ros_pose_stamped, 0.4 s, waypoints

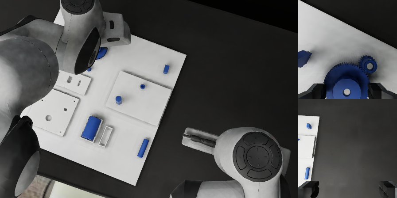R 396 -193 241, 14 -1 -99, -3 -100 1, 77. L 598 194 30, 0 0 -100, 37 -93 0, 52. Camera 268 -56 1109, 21 6 -98, 28 -96 0
right_pose: {position: {x: 0.3958, y: -0.1931, z: 0.2405}, orientation: {x: 0.997, y: -0.013, z: 0.071, w: 0.005}}
right_gripper: {position: 0.0770}
left_pose: {position: {x: 0.5982, y: 0.1942, z: 0.0303}, orientation: {x: -0.982, y: -0.187, z: -0.001, w: 0.001}}
left_gripper: {position: 0.0520}

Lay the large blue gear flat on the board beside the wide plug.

right_pose: {position: {x: 0.3872, y: -0.1944, z: 0.2437}, orientation: {x: 0.998, y: -0.001, z: 0.059, w: -0.001}}
right_gripper: {position: 0.0776}
left_pose: {position: {x: 0.5974, y: 0.1948, z: 0.0305}, orientation: {x: -0.982, y: -0.187, z: -0.001, w: 0.002}}
left_gripper: {position: 0.0518}
